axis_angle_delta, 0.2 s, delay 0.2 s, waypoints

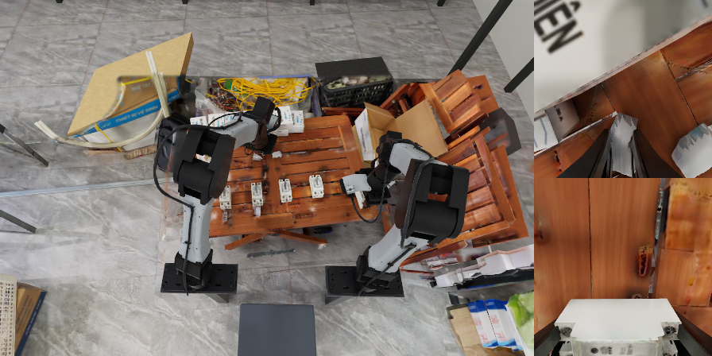R 255 -256 18, -4 16 -99, 98 19 -1, 68. L 437 63 14, 34 -12 -93, -33 -94 0, 17. Camera -136 36 883, 46 1 -89, 2 -100 0

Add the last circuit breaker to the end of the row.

right position: 0.5 0.0 0.7; rotation: -0.57 0.01 -0.82 0.6; gripper: 6.2
left position: -0.6 0.0 4.9; rotation: 0.38 0.83 0.41 0.9; gripper: 1.2
